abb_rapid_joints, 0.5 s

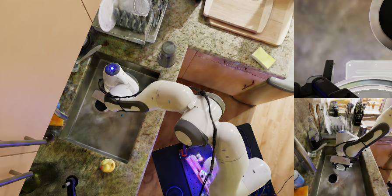R joints 13 52 26 -91 -7 136 82, 532 428 76, -18 19 -97, 74 67 -1, 82. Camera 274 299 1387, 16 -4 -99, -28 -96 0
MoveAbsJ [13.1,51.8,25.8,-90.6,-7.2,135.7,82.1], vmax, fine, tool0;
g_MoveTo 82.2;

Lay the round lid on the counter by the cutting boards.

MoveAbsJ [14.3,51.8,24.4,-90.6,-8.3,136.8,82.3], vmax, fine, tool0;
g_MoveTo 81.9;
